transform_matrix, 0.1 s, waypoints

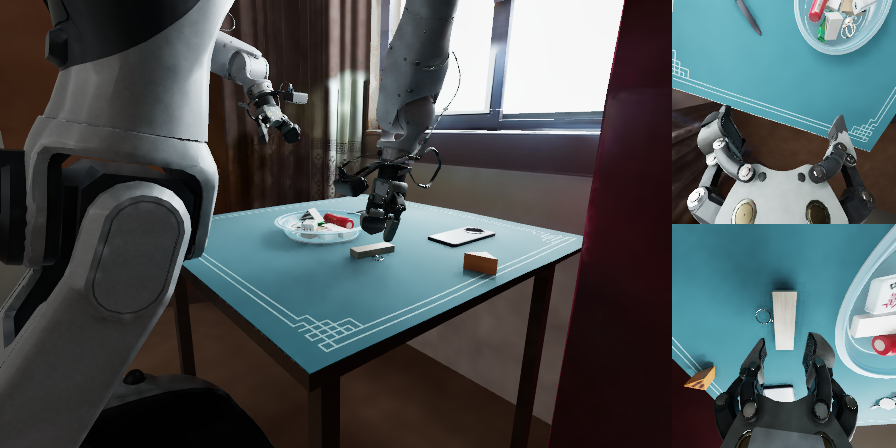R 352 -126 39, -20 4 -98, 18 98 0, 53. L 399 325 202, 15 -45 -88, -95 -32 0, 120. Camera -192 -656 259, 61 75 -25, 78 -63 0
right matrix: -0.963 0.178 -0.202 0.352 0.174 0.984 0.038 -0.126 0.205 0.002 -0.979 0.039; gripper: 0.053
left matrix: 0.283 -0.947 0.152 0.399 -0.831 -0.321 -0.454 0.325 0.479 0.002 -0.878 0.202; gripper: 0.120

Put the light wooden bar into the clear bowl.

right matrix: -0.965 0.167 -0.205 0.347 0.163 0.986 0.038 -0.125 0.208 0.003 -0.978 0.016; gripper: 0.013
left matrix: 0.278 -0.949 0.148 0.399 -0.838 -0.315 -0.445 0.325 0.469 0.000 -0.883 0.201; gripper: 0.121
